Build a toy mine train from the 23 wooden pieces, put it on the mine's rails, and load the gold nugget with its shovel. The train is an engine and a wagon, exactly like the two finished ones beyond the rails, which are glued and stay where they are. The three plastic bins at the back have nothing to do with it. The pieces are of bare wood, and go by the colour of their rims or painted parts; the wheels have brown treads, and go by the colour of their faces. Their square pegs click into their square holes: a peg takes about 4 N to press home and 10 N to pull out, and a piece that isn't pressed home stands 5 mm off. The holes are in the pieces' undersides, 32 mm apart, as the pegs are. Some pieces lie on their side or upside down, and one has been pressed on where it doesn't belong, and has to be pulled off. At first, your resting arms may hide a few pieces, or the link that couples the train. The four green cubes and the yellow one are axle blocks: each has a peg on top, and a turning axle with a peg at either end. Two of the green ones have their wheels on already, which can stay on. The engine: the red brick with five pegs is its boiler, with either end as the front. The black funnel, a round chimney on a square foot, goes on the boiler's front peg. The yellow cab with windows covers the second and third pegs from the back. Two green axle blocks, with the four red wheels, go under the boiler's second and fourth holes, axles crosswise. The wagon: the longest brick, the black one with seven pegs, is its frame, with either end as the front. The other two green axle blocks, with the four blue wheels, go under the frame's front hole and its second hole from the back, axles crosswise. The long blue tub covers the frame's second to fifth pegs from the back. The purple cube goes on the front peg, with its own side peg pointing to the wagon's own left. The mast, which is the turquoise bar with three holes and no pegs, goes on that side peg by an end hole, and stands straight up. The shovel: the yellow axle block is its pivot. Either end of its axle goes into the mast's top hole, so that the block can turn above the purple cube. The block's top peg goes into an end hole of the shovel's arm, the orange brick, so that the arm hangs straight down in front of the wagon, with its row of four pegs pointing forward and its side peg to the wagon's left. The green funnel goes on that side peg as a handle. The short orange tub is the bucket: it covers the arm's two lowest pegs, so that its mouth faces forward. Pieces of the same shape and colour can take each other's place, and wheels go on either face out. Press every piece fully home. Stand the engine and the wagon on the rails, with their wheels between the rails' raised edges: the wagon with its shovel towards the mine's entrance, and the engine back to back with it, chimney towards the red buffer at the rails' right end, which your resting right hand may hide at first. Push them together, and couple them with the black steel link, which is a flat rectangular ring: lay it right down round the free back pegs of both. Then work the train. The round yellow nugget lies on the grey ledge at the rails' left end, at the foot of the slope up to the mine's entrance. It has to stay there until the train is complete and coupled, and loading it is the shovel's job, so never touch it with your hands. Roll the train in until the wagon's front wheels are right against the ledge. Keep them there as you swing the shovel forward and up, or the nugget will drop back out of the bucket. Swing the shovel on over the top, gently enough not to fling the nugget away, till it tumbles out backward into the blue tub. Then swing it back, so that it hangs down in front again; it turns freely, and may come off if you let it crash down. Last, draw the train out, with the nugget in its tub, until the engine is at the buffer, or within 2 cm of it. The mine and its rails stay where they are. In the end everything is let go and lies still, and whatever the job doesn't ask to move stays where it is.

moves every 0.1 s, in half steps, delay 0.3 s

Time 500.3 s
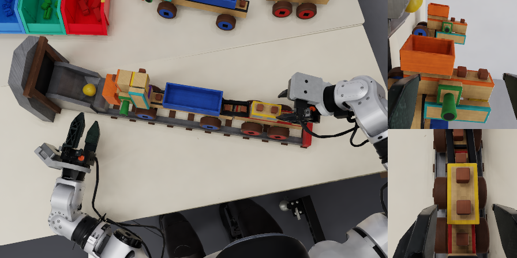C577 R542670303433573511515499599043e588633257 L441677301519499598485401502064e462679230

L504498503
L510496502499504504500
L513496504501506504500
L513496504501506504500
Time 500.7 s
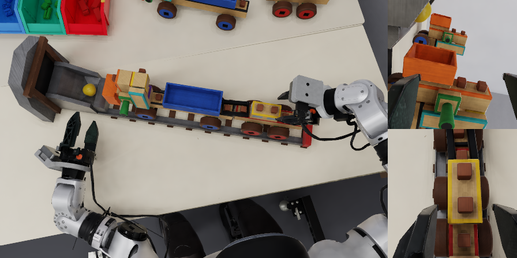C577 R543672303431571511515500599043e589634256 L439678301513501599478402504064e465680233

L515498505501506504500
L511498504499504504500
L508498501
L506500501
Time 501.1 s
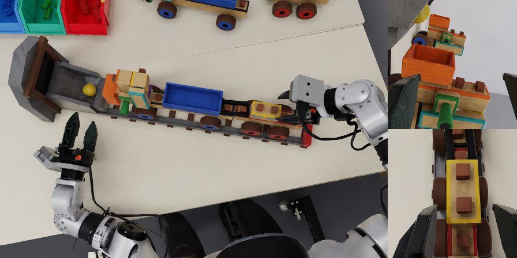C577 R543672303430571511516500599043e589634256 L439678301514500599478402503064e465679233

hold
hold
hold
hold
